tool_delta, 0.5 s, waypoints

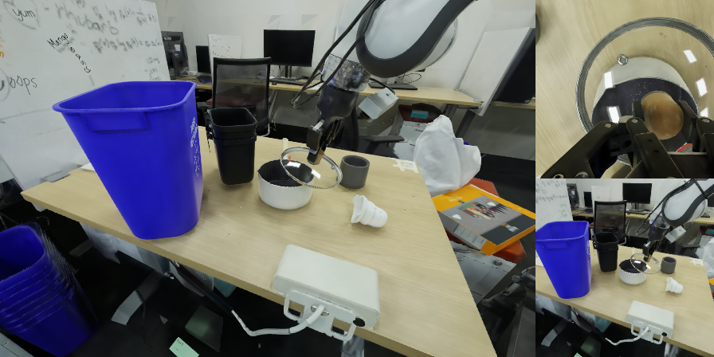R 126 234 492, -16 98 12, -63 -1 -78, 37. Camera 397, 1 53 85, 100 -2 0

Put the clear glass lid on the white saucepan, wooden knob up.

R442489508501522503463
